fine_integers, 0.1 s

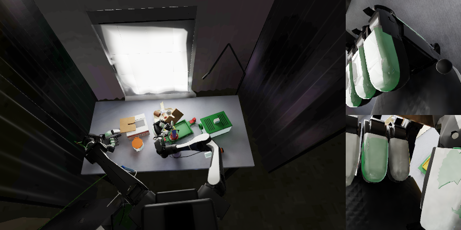R 488 -4 146, 46 -79 -40, -76 -59 29, 7, tips 47 88 66, 47 55 69, 23 73 8, 36 71 -7, 49 71 -22. L 460 373 86, 79 -61 -10, -5 9 -99, 42, tips 27 -107 77, 27 -37 80, 18 -73 13, 35 -70 1, 50 -70 -13. Camera -133 8 1280, 51 -2 -86, -9 -100 -2
48804,-351,14646,20332,-7728,11038,673,4716,8759,6624,4665,5530,6890,2318,7273,842,3640,7143,-718,4904,7122,-2161,45977,37307,8585,-8298,17726,-15783,4211,2654,-10672,7695,2703,-3706,8049,1771,-7308,1255,3471,-7013,129,5045,-7041,-1321

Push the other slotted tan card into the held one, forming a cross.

48811,-336,14656,20332,-7733,11021,0,4723,8784,6628,4669,5509,6898,2318,7273,842,3640,7143,-718,4897,7122,-2168,47300,36318,8583,-8213,17808,-15900,3902,2654,-10673,7696,2694,-3622,8069,1767,-7308,1250,3470,-7013,127,5045,-7041,-1321
